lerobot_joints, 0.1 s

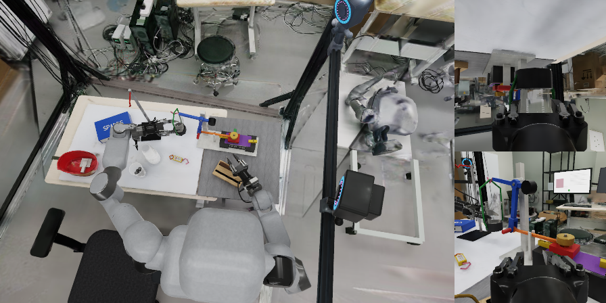R joints -74 66 12 115 14 -15 -13, 477 -20 148, 77 60 -21, 61 -79 0, 33. L joints 8 -44 32 -35 119 18 -78, 623 289 155, 37 -89 -25, 92 38 1, 53. Camera 62 -32 1294, 36 2 -93, 10 -99 1
{"right_j1.pos": -74.0, "right_j2.pos": 66.2, "right_j3.pos": 12.1, "right_j4.pos": 114.8, "right_j5.pos": 14.4, "right_j6.pos": -15.2, "right_j7.pos": -12.7, "right_grip.pos": 38, "left_j1.pos": 7.8, "left_j2.pos": -43.6, "left_j3.pos": 31.6, "left_j4.pos": -35.3, "left_j5.pos": 118.5, "left_j6.pos": 18.3, "left_j7.pos": -78.4, "left_grip.pos": 60}

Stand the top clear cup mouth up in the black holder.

{"right_j1.pos": -74.0, "right_j2.pos": 66.2, "right_j3.pos": 12.1, "right_j4.pos": 114.8, "right_j5.pos": 14.4, "right_j6.pos": -15.2, "right_j7.pos": -12.7, "right_grip.pos": 38, "left_j1.pos": 8.0, "left_j2.pos": -45.2, "left_j3.pos": 31.8, "left_j4.pos": -32.8, "left_j5.pos": 118.4, "left_j6.pos": 19.5, "left_j7.pos": -79.1, "left_grip.pos": 13}
